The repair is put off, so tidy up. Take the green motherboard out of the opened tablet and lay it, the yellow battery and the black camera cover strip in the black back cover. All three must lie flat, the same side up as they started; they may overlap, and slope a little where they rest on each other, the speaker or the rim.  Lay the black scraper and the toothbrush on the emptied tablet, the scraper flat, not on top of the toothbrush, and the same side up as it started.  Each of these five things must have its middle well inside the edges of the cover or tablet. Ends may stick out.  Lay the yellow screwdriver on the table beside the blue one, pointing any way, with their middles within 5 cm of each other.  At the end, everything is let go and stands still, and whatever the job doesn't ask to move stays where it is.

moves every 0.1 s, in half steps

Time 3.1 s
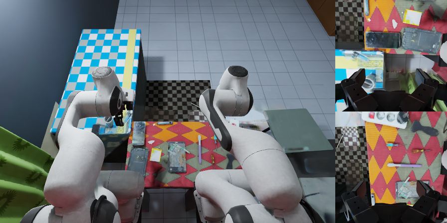C560 R559713369499600498500498400085e560629251 L444715368503600497504497400085e444628251

R502528512504490499500
R505556524508480499500
R506570527510476499500
R508588529510472499460
R508594531510468499460
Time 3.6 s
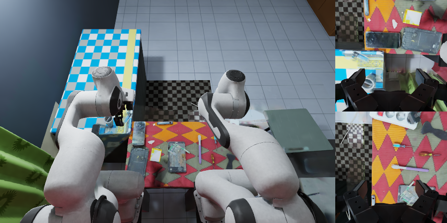C560 R560720372500600502508502400082e560627254 L444715368503600497504497400085e444628251

R508598533510466499460
R505578526508472499464
R506580527506472499474
R504580532508470499484
R505590536508468499494
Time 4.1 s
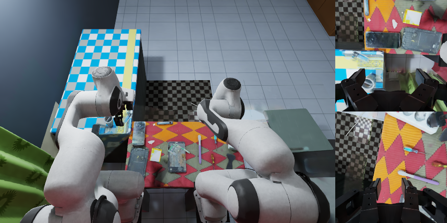C560 R561736379499600508526508404036e562623266 L444715368503600497504497400085e444628251

R506576527506474499500
R504580528504472497500
R504584532504470497500
R503590538505468495500
R502578530503474496500
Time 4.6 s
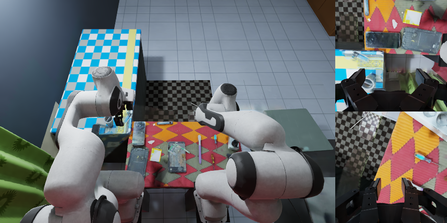C560 R561750385498599510541510409036e562621282 L444715368503600497504497400085e444628251

R502582530503472494500
R501584536503468494500
R500588542505464491500
R501570536503472494500
R495574537504468487500
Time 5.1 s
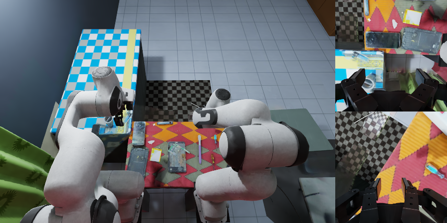C560 R561763390501599512556510418036e561622300 L444715368503600497504497400085e444628251

R491578538506462481500
R486566528509456475500
R480558517510456470500
R475532497514458470500
R474510483516458470500
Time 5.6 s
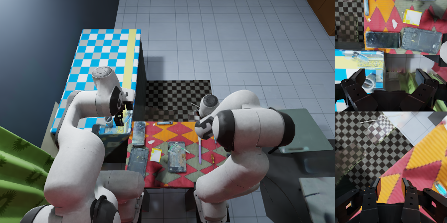C560 R559773393512598518576503435036e559625313 L444715368503600497504497400085e444628251

R475488465521456473500
R475474449525454475500
R480464428526450480500e530478419
R486456411528448486500e542474394
R494458422521460491500e540478402
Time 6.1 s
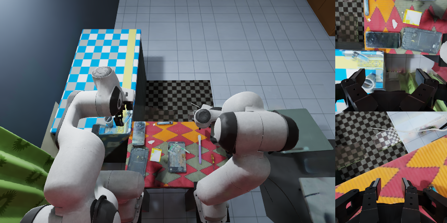C560 R556772384519592534592496461036e560624309 L444715368503600497504497400085e444628251

R502464411518462500500e545480397
R506468406515464506500
R509476414511470509500
R511486412504472512500
R511496412496472515500
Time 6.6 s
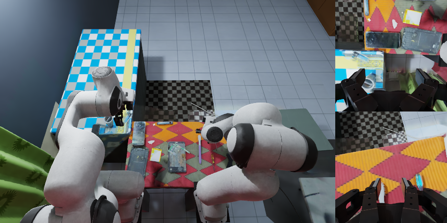C560 R559770369509591541599498483036e567622298 L444715368503600497504497400085e444628251

R512502410492472515500
R516512409484474514500
R516518409478476513500
R514518420475480511500
R512520426471484506500
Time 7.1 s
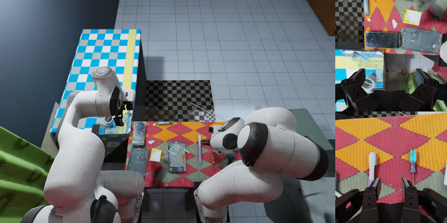C560 R564773353496595531600504498036e572622297 L444715368503600497504497400085e444628251

R516522435470486500500
R519522445469488496500
R521520457473488495500
R519516463475490493500
R518512469477492493500
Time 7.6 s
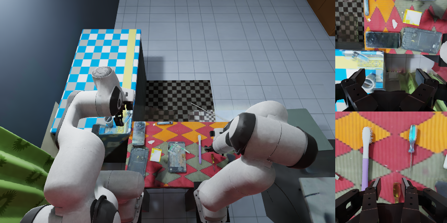C560 R566776344496599515600504503036e568623304 L444715368503600497504497400085e444628251

R513510474479494495500
R511508476481496494500
R511508478483496494500
R509506479483498494500
R507506479483498494500
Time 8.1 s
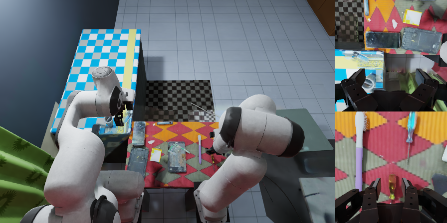C560 R568777340499600506600501506036e563624311 L444715368503600497504497400085e444628251

R506504483485498496500
R505502489490498497500
R501500494494500499500
R497500496
R496498497
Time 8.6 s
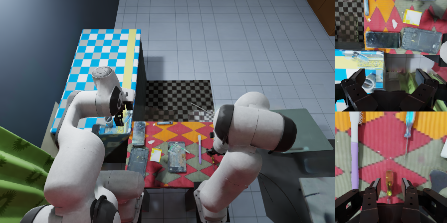C560 R570778338501600501600499507036e560625314 L444715368503600497504497400085e444628251

R494498499
R496498499
hold
hold
hold
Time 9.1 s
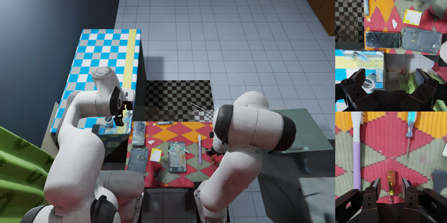C560 R569778338500600501600500506036e559625314 L444715368503600497504497400085e444628251

hold
hold
hold
hold
R500514500
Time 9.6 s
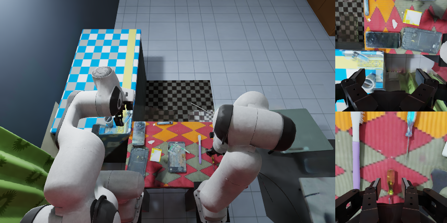C560 R569778338500600500600500506036e559626315 L444715368503600497504497400085e444628251

R498524500
R500532500500502500500
R508536499
R512534496
R511532494
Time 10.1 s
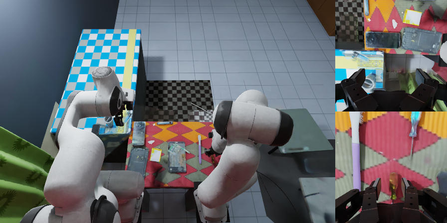C560 R568782339499600499600501505036e560627319 L444715368503600497504497400085e444628251

R509530495
R507530495
R507524495
R509520495
R509514495
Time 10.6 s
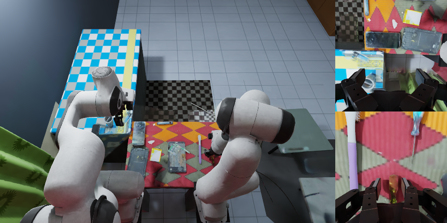C560 R568785339498600499600502505036e563629322 L444715368503600497504497400085e444628251

R510510497
R510508497503500496500
R508508497503500496500
R507506495
R503502496
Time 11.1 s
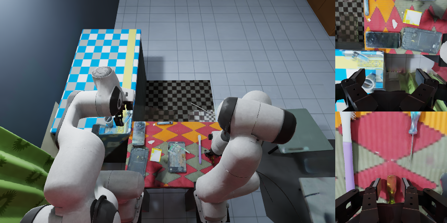C560 R569787338500600500600500504036e564629322 L444715368503600497504497400085e444628251

hold
hold
R499496504
R499496504
R499496504
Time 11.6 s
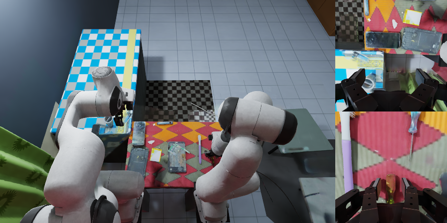C560 R569787338500600500600500505036e565629322 L444715368503600497504497400085e444628251

hold
hold
hold
hold
hold
hold
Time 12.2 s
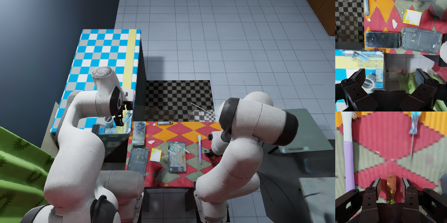C560 R569786338500600501600500505036e565628321 L444715368503600497504497400085e444628251

R502502500500500498464
R502502500500500498464
R500500498500500500467
R500500498498500500477
R500500498498500500484
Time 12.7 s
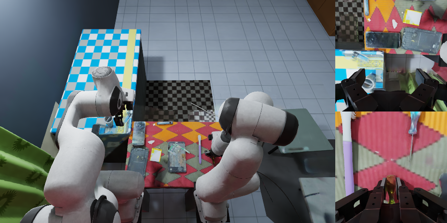C560 R569786338500600501600500505016e565628321 L444715368503600497504497400085e444628251

R500500500498500500484
R500500500498500500484
hold
hold
hold
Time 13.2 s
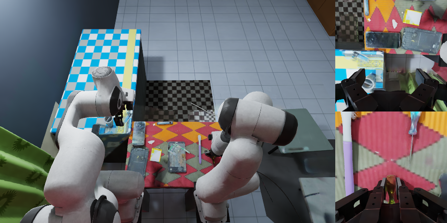C560 R569786338501600501600499505016e564628321 L444715368503600497504497400085e444628251

hold
R500486498
R500468500
R498450531500502500490
R494438563
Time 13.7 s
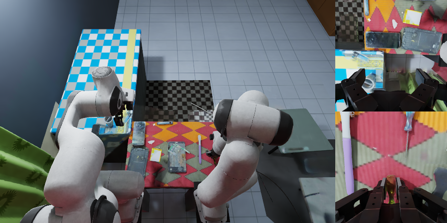C560 R570782338501600499600499504016e560628320 L444715368503600497504497400085e444628251

R490450592504504501490
R490468606504506501490
R498484605502508500490
R505496572498508500490
R501508570496506499490
